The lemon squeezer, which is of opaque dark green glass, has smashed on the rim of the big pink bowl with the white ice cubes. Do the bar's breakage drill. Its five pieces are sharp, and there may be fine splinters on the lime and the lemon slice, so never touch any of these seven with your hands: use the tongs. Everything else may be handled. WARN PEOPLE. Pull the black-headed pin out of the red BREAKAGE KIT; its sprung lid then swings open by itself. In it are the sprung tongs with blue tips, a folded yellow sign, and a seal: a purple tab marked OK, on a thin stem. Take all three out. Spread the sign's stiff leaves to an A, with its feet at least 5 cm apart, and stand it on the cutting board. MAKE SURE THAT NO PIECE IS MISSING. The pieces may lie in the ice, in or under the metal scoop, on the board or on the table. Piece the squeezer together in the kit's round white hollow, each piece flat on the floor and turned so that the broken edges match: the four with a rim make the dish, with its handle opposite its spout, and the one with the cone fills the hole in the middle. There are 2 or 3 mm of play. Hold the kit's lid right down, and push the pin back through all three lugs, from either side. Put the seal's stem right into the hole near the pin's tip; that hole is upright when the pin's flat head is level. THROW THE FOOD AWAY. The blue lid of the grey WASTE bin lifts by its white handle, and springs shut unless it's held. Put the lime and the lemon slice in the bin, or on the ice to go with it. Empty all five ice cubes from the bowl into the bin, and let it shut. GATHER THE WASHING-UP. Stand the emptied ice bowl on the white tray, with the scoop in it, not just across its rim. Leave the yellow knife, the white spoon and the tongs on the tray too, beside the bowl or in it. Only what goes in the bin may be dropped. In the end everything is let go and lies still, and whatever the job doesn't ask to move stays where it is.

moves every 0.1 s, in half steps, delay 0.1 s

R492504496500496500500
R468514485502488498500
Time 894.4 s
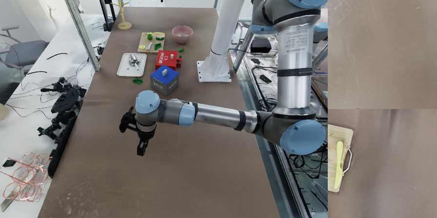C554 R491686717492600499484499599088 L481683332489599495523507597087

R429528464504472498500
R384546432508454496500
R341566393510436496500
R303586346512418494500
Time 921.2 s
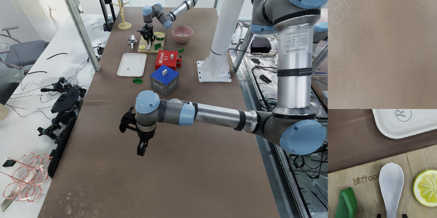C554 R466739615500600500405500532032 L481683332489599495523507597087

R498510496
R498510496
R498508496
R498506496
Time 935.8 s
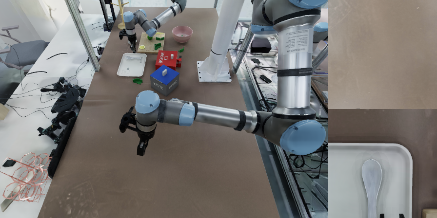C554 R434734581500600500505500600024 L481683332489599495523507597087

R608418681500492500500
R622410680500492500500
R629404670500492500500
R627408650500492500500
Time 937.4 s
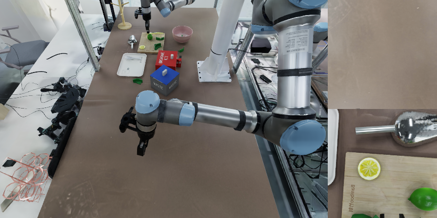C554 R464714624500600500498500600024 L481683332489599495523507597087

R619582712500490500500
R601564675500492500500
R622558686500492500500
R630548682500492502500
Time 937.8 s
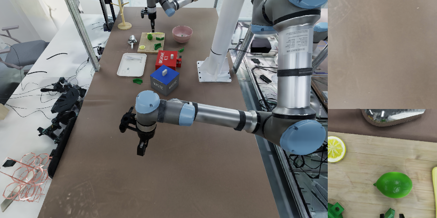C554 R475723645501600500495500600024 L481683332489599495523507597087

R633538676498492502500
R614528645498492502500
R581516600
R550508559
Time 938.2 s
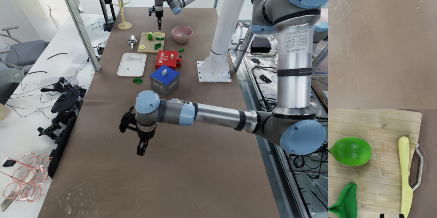C554 R490728666500600500492500600024 L481683332489599495523507597087

R527502529
R512500512
R504500504
hold
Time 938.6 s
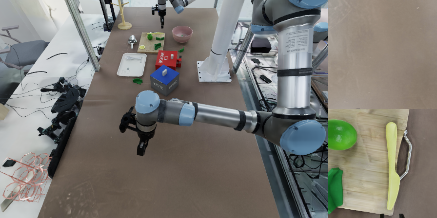C554 R495728672500600500491500600024 L481683332489599495523507597087

R498500496
R496500494
R496500494
R496500492
R496500492
R496500492
R496500492
R496500492
R484504492500500500506
R474510493500500500506
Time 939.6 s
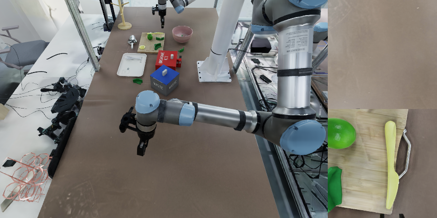C554 R495728672500600500490500600024 L481683332489599495523507597087

R464514495502500498506
R468514499502500498506
R464514501
R464516501
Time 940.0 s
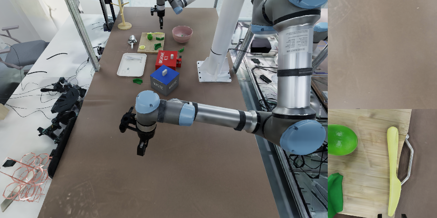C554 R491730671500600500490500600030 L481683332489599495523507597087

R460518501
R458520501
R454520501
R454520501
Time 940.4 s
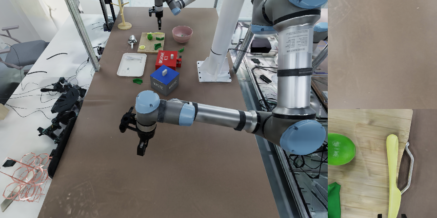C554 R487732671500600500490500600030 L481683332489599495523507597087

R456518501
R458518501
R458518501
R460518499
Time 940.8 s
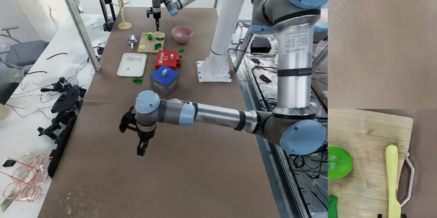C554 R482734671500600500490500600030 L481683332489599495523507597087

R462516499500498500500
R464516501
R468514501
R470512501
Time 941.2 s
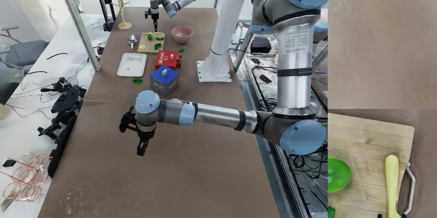C554 R477736671500600500490500599030 L481683332489599495523507597087

R472512501
R476510501
R482508501
R486508502
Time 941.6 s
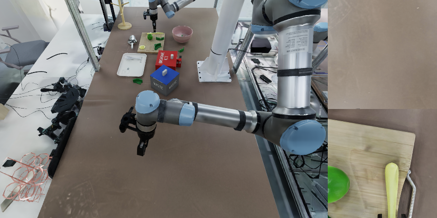C554 R474738670501600500489500599030 L481683332489599495523507597087

R488510502
R490512502
R492512502
R492512500
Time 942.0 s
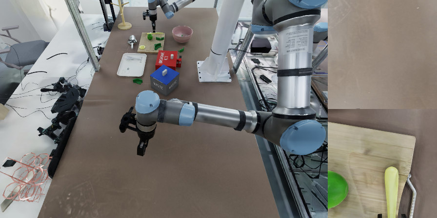C554 R473739671500600500489500599030 L481683332489599495523507597087

R494512500
R496512500
R496512500
R496510500
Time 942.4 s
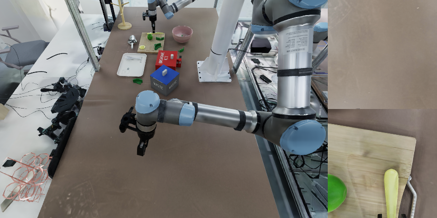C554 R472740671500600500490500599030 L481683332489599495523507597087

R498510500
R498510500
R498510500
R498510500
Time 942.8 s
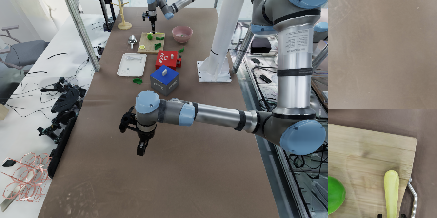C554 R472741671500600500490500599030 L481683332489599495523507597087

R500510500
R500510500
R500510500
R500510500
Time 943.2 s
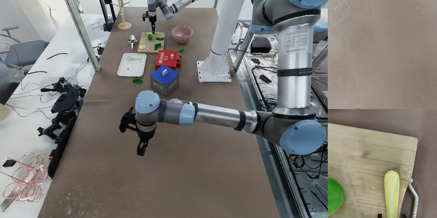C554 R472742671500600500490500599030 L481683332489599495523507597087

R500508500
R500506500
R500504500
hold
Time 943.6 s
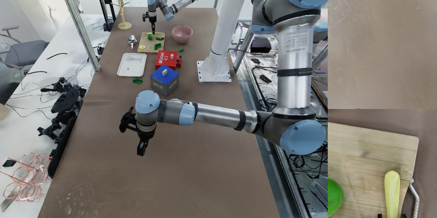C554 R472743671500600500490500599030 L481683332489599495523507597087

hold
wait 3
R500500500500500500470
R500500500500500500470
R500500500500500500470
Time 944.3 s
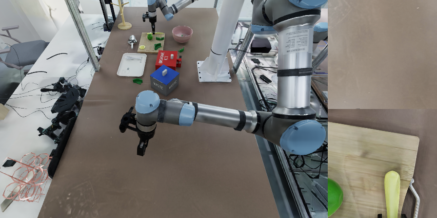C554 R472743671500600500489500599030 L481683332489599495523507597087

R500500500500500500471
R500500500500500500485
R500500500500500500485
R500500500500500500485
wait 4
R500488500
R500476500
R500474500
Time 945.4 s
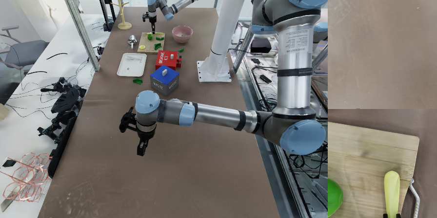C554 R472743670500600500489500599015 L481683332489599495523507597087

R500464502
R500460504
R500456504
R500456504
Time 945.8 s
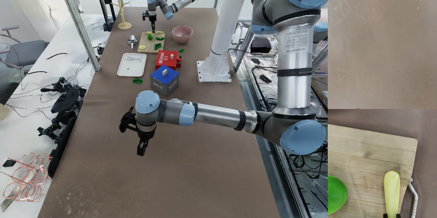C554 R472740670500600500489500599015 L481683332489599495523507597087

R500456504
R500456504
R500466504
R500476504
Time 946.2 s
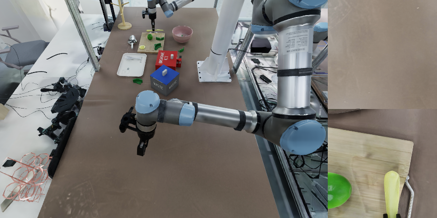C554 R472735670500600500489500599015 L481683332489599495523507597087

R500486502
R500492502
R500496502
hold
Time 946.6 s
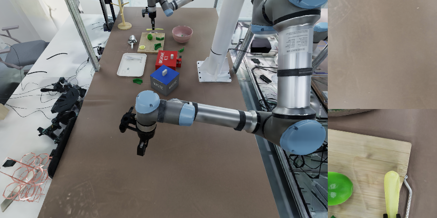C554 R472732670500600500489500599015 L481683332489599495523507597087

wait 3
R483488475
R443456408500504500490
R396408321500510500490
R403414331500508500490
R389376277500512500490
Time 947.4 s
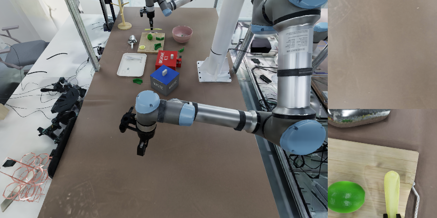C554 R466728662501600500491500600015 L481683332489599495523507597087

R421402326500508500490
R422380304500510500490
R439390328500508500490
R456414369500506500490
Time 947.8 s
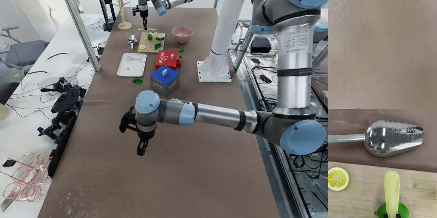C554 R455715639501600500496500600015 L481683332489599495523507597087

R473442411
R486468448
R495484472
R498494486
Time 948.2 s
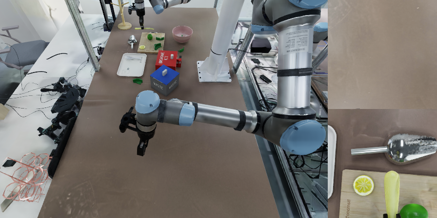C554 R450706627501600500498500600015 L481683332489599495523507597087

hold
R502506504
R502508508
R504510510
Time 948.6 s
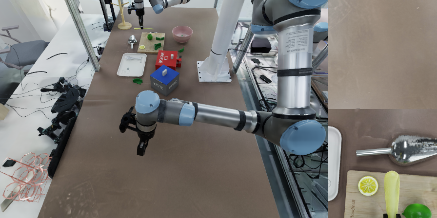C554 R450705624501600500498500600015 L481683332489599495523507597087

R504508510
R504508510
R502506510
R502506508
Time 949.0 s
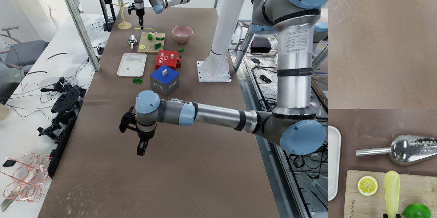C554 R450705625501600500498500600015 L481683332489599495523507597087

R502504506
R502504506
R496510500
R479526483
R457550455500502500490
R434576422500504500490
R417602389500506500490
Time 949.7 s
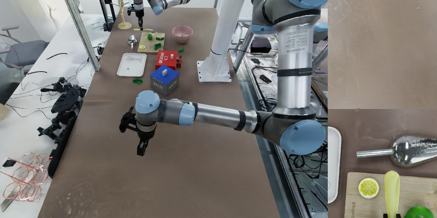C554 R448708622501600500498500600015 L481683332489599496523507597087

R408620361500508500490
R407632339500510502490
R417634328500510502490
R431628328500510502490
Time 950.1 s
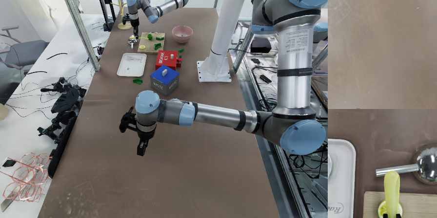C554 R437721607501600501501499600015 L481683332489599496523507597087

R447614338500508500490
R464596361498508500490
R479572395
R488546432
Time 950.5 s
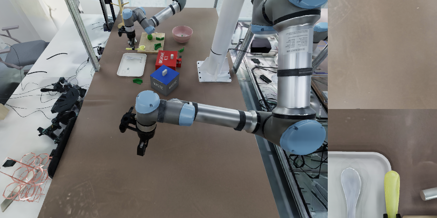C554 R430735587500600500505500600015 L481683332489599496523507597087

R495528462
R497516482
R500510494
R500506500
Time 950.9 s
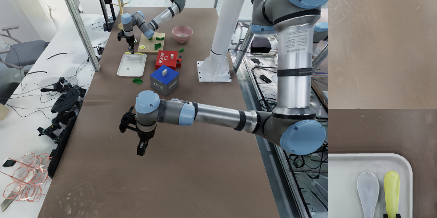C554 R429739580500600500506500600015 L481683332489599496523507597087

R500504502
R500504504
R500504504
R500504504
R500504504
R500502504
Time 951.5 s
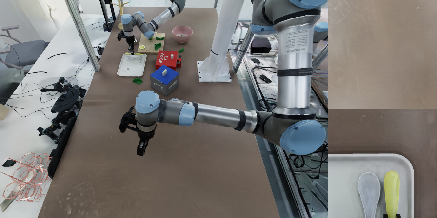C554 R428739580500600500506500600015 L481683332489599496523507597087

R500502504
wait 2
R502506502
R502510502
R502514502
R502516500
R500516500
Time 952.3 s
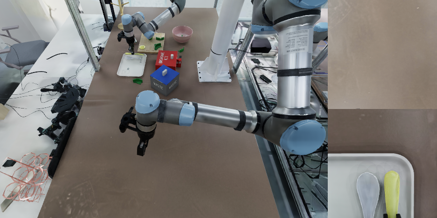C554 R428740580500600500506500600015 L481683332489599496523507597087

R500514500
R500512498
R500508496
R500508494
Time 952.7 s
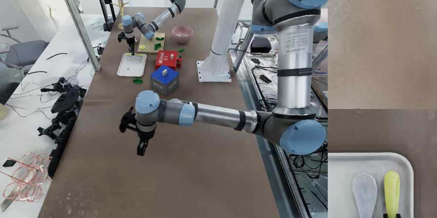C554 R429743581500600500506500600015 L481683332489599496523507597087

R500506494
R498506494
R498504494
R498504496
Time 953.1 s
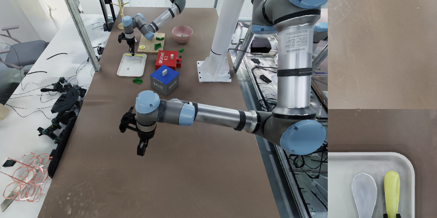C554 R429744581500600500506500600015 L481683332489599496523507597087

R500504496
R500506496
R500506496
R500506494
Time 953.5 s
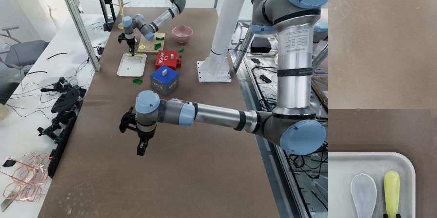C554 R429745581500600500506500600015 L481683332489599496523507597087

R500506494
R500504494
R498502494
R498500494
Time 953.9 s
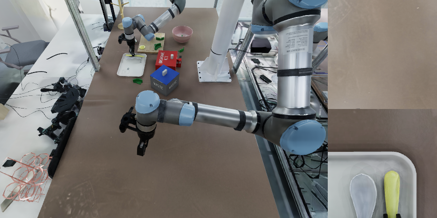C554 R429746581500600500506500600015 L481683332489599496523507597087

R498498496
R500498496
R500498496
R500498496
R500498496
R500498496
R500498496
R500498496
R500496496
R500496496
R500496496
R500498498
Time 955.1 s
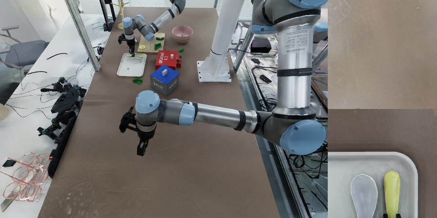C554 R429746581500600500506500600015 L481683332489599495523507597087

R500498498500500500514
R500500500500500500507
R500500500500500500507
R500500500500500500507
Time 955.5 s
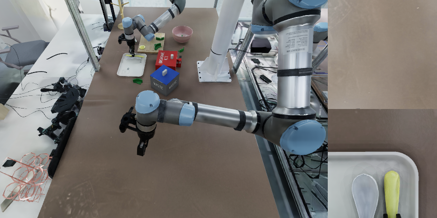C554 R429746580500600500506500600019 L481683332489599495523507597087

hold
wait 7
R498488500
R500476500
R500464502
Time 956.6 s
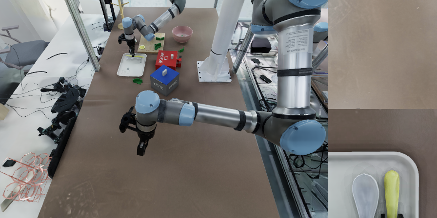C554 R429746580500600500506500600021 L481683332489599495523507597087

R498466504
R496462510
R496460510
R498462508
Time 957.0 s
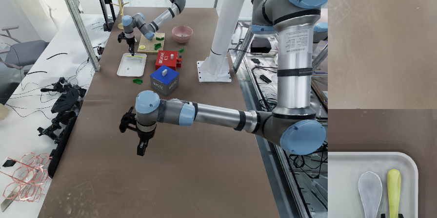C554 R429741579500600500506500600021 L481683332489599495523507597087

R498470508
R498480508
R498490510
R498496510
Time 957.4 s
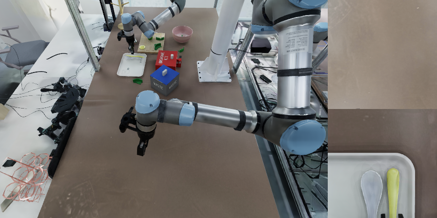C554 R429737579500600500506500600021 L481683332489599495523507597087

R498498508
R498500508
R498502506
R498502506
R498502506
R498502506
R498502506
R498502504
R500502504
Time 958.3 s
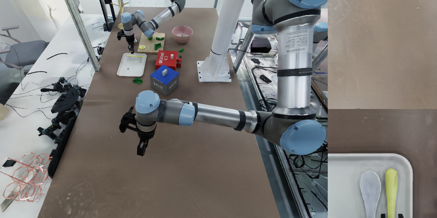C554 R429737580500600500506500600021 L481683332489599495523507597087

hold
hold
hold
hold
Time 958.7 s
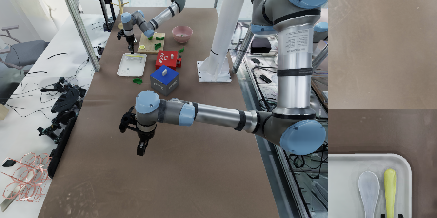C554 R429737580500600500506500600021 L481683332489599495523507597087

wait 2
R506500496500496500500
R522498489500488500500
R549496478498476502500
R583492469498460502500
R621484460496446504500
R651472457494434504500
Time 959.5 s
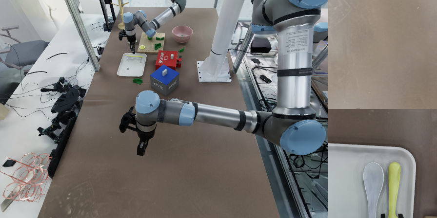C554 R433736579499600499498501600021 L481683332489599495523507597087

R675460459494424506500
R693446462492420506500
R701436470492418508500
R697428480492422508500
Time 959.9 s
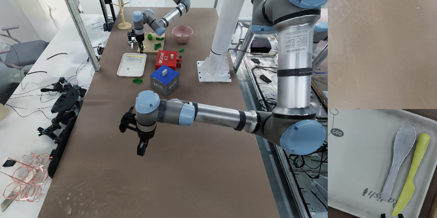C554 R452732574498600496469503595021 L481683332489599495523507597087

R684426488492428508500
R658432495494440506500
R620446498496456504500
R580464500498470502500
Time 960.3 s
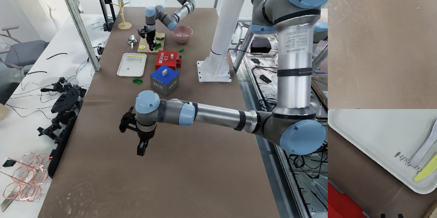C554 R474723572496600492442504581021 L481683332489599495523507597087

R548480499498482502500
R526490499500490500500
R514496500
R508500498
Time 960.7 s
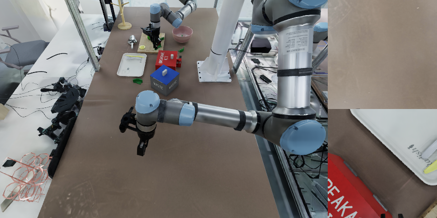C554 R481719572496599491434505575021 L481683332489599495523507597087

R506502498
R504502498
R504502498
R504502498
R504502498
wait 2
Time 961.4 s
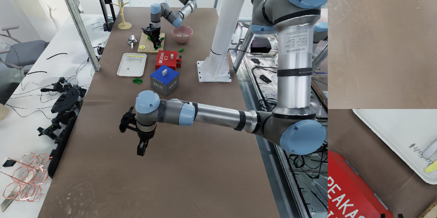C554 R482720572496600491434504575021 L481683332489599495523507597087

hold
R522506493498492502500
R583522479494466506500
R669534465490434510500
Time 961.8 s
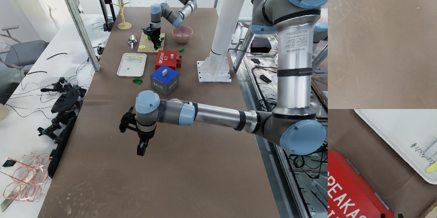C554 R483720572496599491433505574021 L481683332489599495523507597087

R749536452484402514500
R717526459486416512500
R745508462482406515500
R737490469480410517500
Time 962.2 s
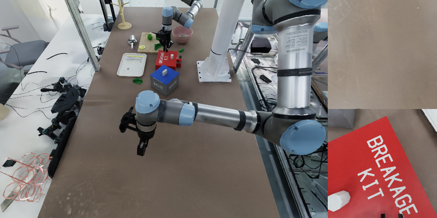C554 R506724567496599485413504549021 L481683332489599495523507597087

R705480476480422515500
R650480483484442510500
R592484491490464506500
R548490497494480504500
